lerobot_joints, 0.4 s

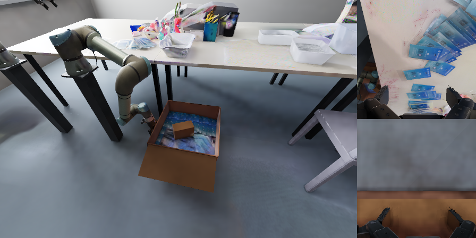R joints -18 18 93 -214 -87 -14, 9 -755 -562, -1 -23 -97, 100 -6 0, 87. L joints 63 -100 119 -128 -121 56, 416 93 274, 3 -57 -82, 100 6 0, 88. Camera -739 -1131 450, 68 15 -72, 20 -98 -2
{"right_j1.pos": -18.2, "right_j2.pos": 17.8, "right_j3.pos": 92.6, "right_j4.pos": -213.9, "right_j5.pos": -86.9, "right_j6.pos": -13.8, "right_grip.pos": 100, "left_j1.pos": 63.5, "left_j2.pos": -99.9, "left_j3.pos": 118.9, "left_j4.pos": -128.5, "left_j5.pos": -120.6, "left_j6.pos": 55.6, "left_grip.pos": 100}

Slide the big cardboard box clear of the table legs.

{"right_j1.pos": -17.8, "right_j2.pos": 17.4, "right_j3.pos": 92.3, "right_j4.pos": -214.3, "right_j5.pos": -87.1, "right_j6.pos": -14.0, "right_grip.pos": 100, "left_j1.pos": 63.5, "left_j2.pos": -99.9, "left_j3.pos": 118.9, "left_j4.pos": -128.5, "left_j5.pos": -120.6, "left_j6.pos": 55.6, "left_grip.pos": 100}
